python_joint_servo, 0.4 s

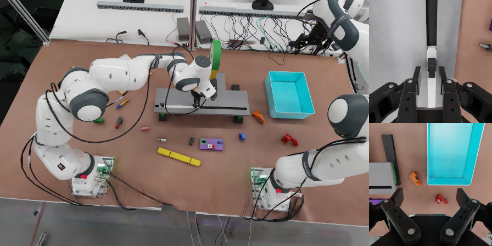R joints 0 2 -5 -93 0 91 -5, 549 -569 427, -8 -1 -100, 3 -100 0, 88. L joints -39 34 -21 -88 14 119 24, 387 -57 174, 0 3 -100, -100 -3 -1, 27. Camera -163 -22 1113, 41 2 -91, 7 -100 1
right.servo_j([0.004, 0.036, -0.079, -1.627, -0.007, 1.596, -0.085])
right.gripper.move(0.088)
left.servo_j([-0.681, 0.592, -0.371, -1.533, 0.245, 2.077, 0.424])
left.gripper.move(0.027)

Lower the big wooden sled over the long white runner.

left.servo_j([-0.672, 0.581, -0.375, -1.556, 0.231, 2.091, 0.431])
left.gripper.move(0.026)
